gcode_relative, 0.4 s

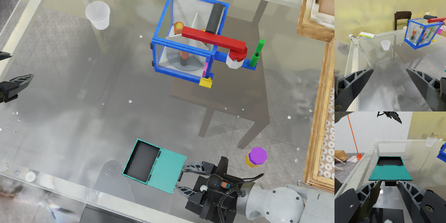R 243 -46 28, 8 88 -47, 100 -9 0, 40. L 355 404 154, 75 -32 -58, -40 -92 -1, 79. Camera 123 -42 834, 32 10 -94, 30 -95 0

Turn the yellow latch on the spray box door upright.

T1 G91 G1 X-0.6 Y-18.0 Z18.3 A0.0 B0.0 C-0.1 S40.3
